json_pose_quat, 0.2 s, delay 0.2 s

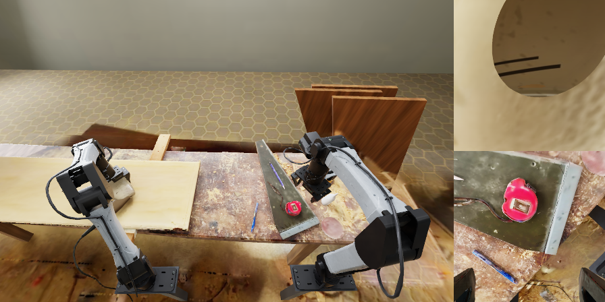R 242 -266 194, -1 0 -100, -86 -51 0, 76. L 352 519 65, -11 -9 -99, 72 -69 -1, 93. Camera -113 11 838, 66 1 -75, -1 -100 -2
{"right": {"position": [0.242, -0.266, 0.194], "rotation": [0.001, 0.869, -0.494, -0.002], "gripper": 0.076}, "left": {"position": [0.352, 0.519, 0.065], "rotation": [0.022, 0.918, 0.391, -0.069], "gripper": 0.093}}

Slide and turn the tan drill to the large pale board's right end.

{"left": {"position": [0.355, 0.497, 0.102], "rotation": [0.011, 0.978, 0.206, -0.027], "gripper": 0.052}}
